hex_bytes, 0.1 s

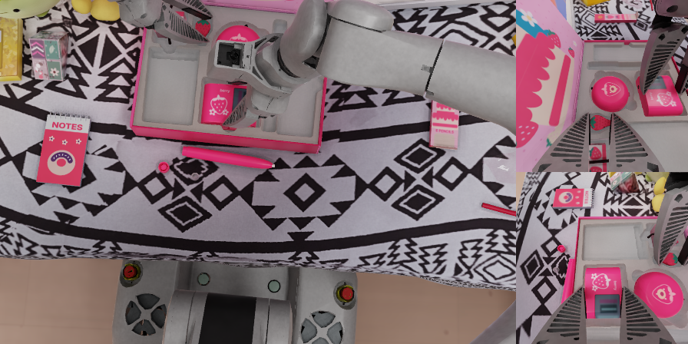R -41 1014 309, -37 93 3, 9 0 100, 63. L -95 1011 439, 54 84 -6, -11 0 -99, 35. Base. Camera 1084, 0 98 19, 100 0 0

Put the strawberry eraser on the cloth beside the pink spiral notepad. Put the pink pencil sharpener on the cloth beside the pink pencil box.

8077F37E58097FB7FB83880B7FB7DA8007F6803BEE800800800
